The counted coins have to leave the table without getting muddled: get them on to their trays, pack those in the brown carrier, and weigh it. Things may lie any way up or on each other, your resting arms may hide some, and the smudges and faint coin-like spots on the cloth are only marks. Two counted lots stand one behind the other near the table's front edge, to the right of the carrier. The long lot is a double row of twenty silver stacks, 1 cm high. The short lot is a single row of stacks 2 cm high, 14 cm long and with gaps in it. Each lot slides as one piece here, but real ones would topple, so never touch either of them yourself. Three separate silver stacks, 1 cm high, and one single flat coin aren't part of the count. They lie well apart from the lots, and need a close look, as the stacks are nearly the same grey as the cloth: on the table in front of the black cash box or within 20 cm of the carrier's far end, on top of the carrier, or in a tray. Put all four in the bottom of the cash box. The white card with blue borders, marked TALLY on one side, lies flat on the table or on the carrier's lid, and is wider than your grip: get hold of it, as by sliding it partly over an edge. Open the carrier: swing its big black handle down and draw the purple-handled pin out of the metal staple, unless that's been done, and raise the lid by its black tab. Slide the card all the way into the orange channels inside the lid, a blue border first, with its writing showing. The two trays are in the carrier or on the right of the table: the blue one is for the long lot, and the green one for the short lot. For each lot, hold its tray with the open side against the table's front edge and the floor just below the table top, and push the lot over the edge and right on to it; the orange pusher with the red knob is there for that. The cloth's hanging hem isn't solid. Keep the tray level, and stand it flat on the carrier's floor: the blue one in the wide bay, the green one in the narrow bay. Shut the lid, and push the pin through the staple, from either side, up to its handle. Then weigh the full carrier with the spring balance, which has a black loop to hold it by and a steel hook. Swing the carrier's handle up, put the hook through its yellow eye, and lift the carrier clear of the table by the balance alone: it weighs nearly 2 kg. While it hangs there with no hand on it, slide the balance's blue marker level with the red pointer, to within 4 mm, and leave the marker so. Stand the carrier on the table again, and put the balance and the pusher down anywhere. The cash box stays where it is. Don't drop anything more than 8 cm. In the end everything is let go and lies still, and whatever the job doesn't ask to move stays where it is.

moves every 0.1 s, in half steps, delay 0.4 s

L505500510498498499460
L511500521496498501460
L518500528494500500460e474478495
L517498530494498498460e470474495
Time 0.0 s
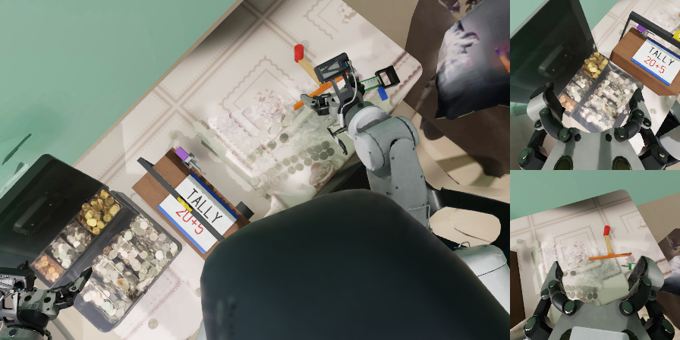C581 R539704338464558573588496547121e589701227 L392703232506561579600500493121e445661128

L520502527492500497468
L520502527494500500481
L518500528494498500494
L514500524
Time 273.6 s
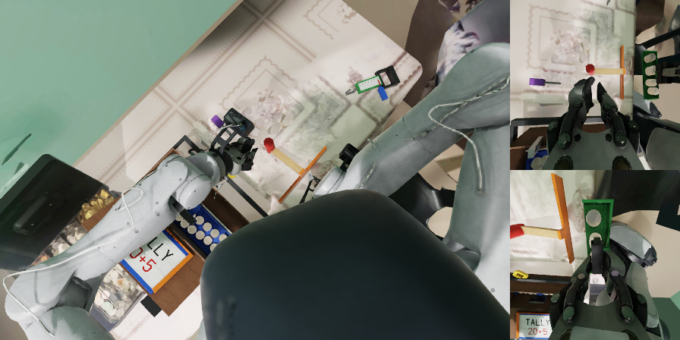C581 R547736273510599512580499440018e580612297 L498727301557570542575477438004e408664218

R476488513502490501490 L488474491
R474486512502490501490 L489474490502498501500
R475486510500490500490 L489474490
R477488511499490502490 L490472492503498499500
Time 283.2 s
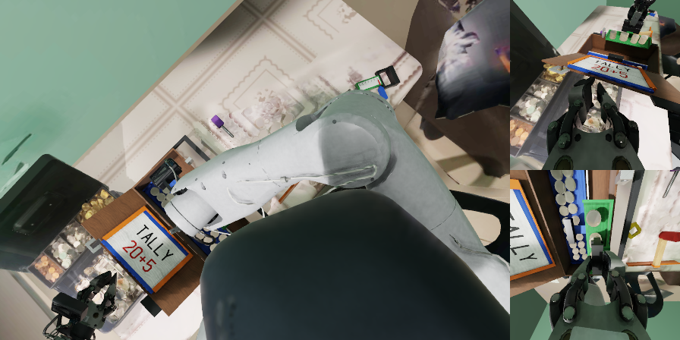C581 R466726269490599511568499573018e530612280 L413723223536533588593499462004e393623165

L496510494
L495508496
L495510496
L495510496
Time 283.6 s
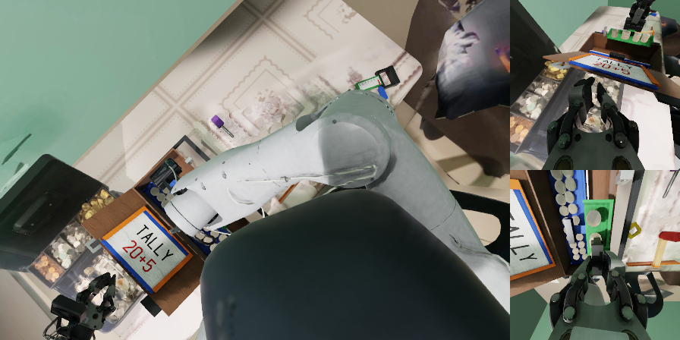C581 R466726269490599511568499573018e530612280 L411725222535532588593500463004e393626165

L495510496
L495508496500498500500
L496508494
L498508495
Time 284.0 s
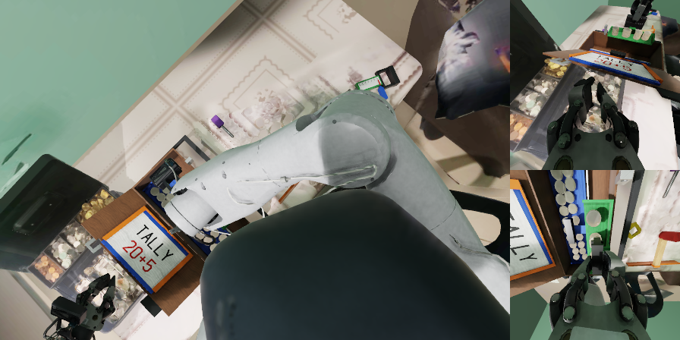C581 R466726269490599511568499573018e530612280 L410727221535531588593500463004e393627165

L498506499
hold
hold
hold
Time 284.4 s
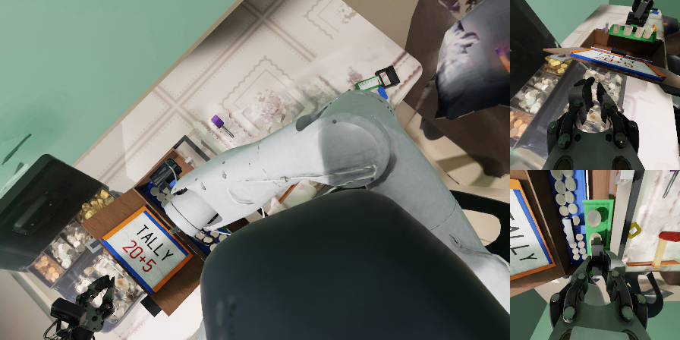C581 R466726269490599511568499573018e530612280 L410728220534531589593500464004e393629165

R500520500
R500540500
R503554499
R503554497
R506552500
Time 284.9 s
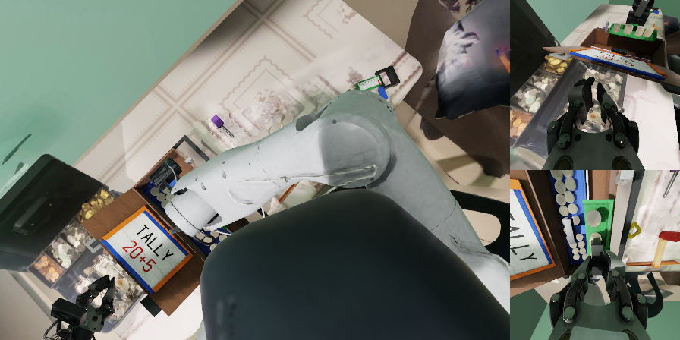C581 R466726269489599511569499573018e530613280 L409728220534532589593500464004e393629166

R508550503e503546510
R506532502e507536511
R504528499
R501526498
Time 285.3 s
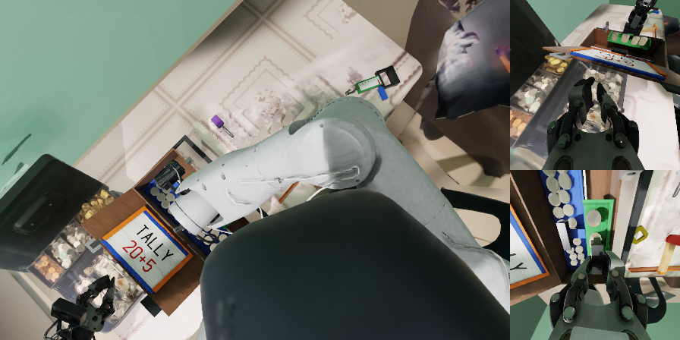C581 R466735269489599511569499573018e528619281 L409729220534531589593500464004e393629166

R503522499
R501518498
R498518499e505524504
R499518497e506526507
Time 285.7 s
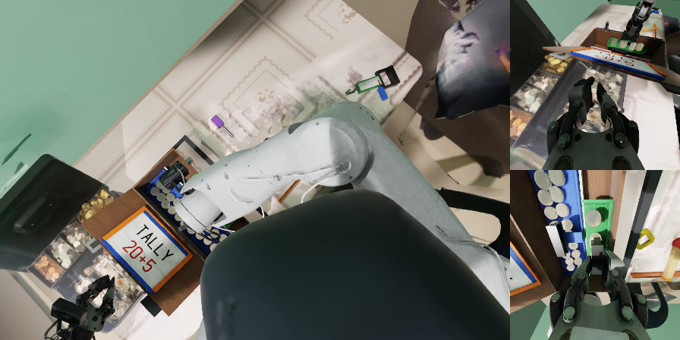C581 R467742270490599511569499573018e528626282 L409729220534531589593500464004e393629166

R502512494
R501510496
R499512497
R499516497
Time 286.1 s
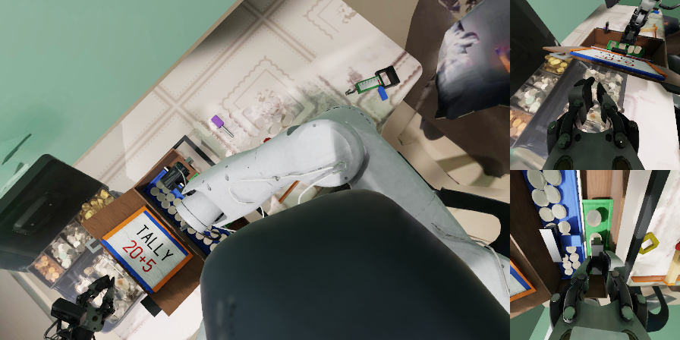C581 R467746270489599511568499573018e528629282 L409729220534531589593500464004e393629166

R498516495
R498508495
R499504497e503508503
R499502497e505506504
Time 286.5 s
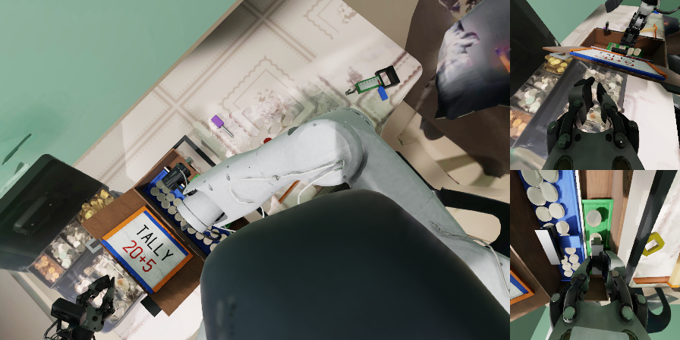C581 R467748270490599511569499573018e529632282 L409729220534531589593500464004e393629166

hold
hold
hold
hold
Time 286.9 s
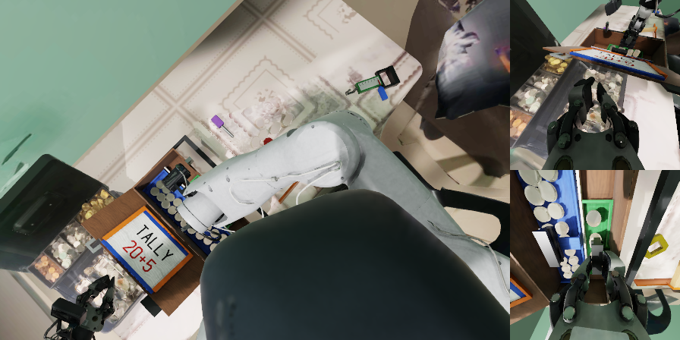C581 R467749270490599511568499573018e528634282 L409729220534531589593500464004e393629166

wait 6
R499500496500498500514
R498500495500498500509
R498502495500500500507
R499502496
hold
hold
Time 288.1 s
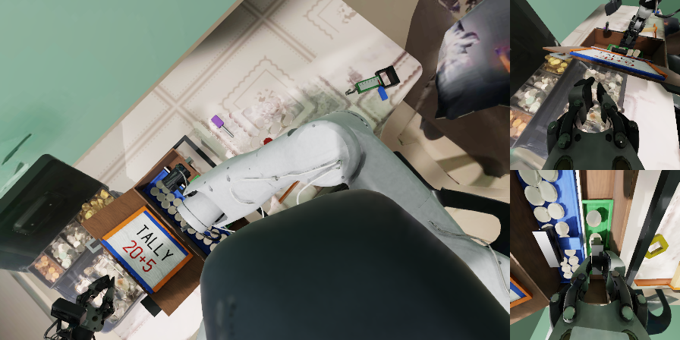C581 R467749270490599511568499573023e529634282 L409729220534531589593500464004e393629166

R501458498
R502416501
R498428535506498507514
R501464568510500512514
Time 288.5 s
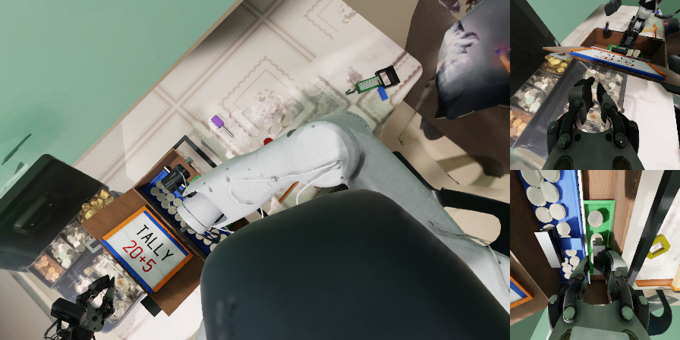C581 R466749269489599511568499573027e529633282 L409729220534531589593500464004e393629166

R506486570509500510509
R509500569509500510500
R507510573511500510500
R512516572512502509500
